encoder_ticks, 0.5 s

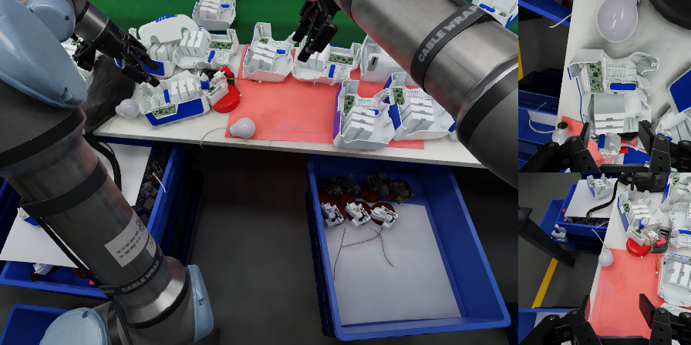R joints -62 -122 -68 -80 121 -75, 627 26 244, -24 45 -86, 96 24 -14, 68. L joints -58 -119 -88 -77 64 -78, 636 410 121, 5 -48 -88, 93 35 -14, 67. Camera 75 -10 755, 43 14 -89, 15 -99 -8
1338,663,1273,1134,3420,1197,68,1388,699,1050,1167,2779,1162,67

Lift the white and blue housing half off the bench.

1338,663,1273,1134,3420,1197,68,1363,673,990,1263,2773,1135,68
